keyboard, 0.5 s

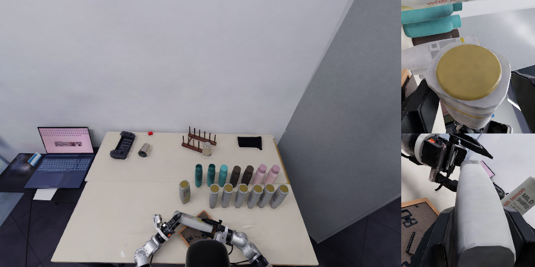R 26 892 288, -94 2 34, 25 -64 73, 39. L -74 886 326, 69 -26 67, -10 -96 -27, 64. Camera 1009, 1 72 69, 100 -2 0

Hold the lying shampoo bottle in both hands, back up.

R> w1 k41 j15 x23 L> f7 w2 q2 l1 z18
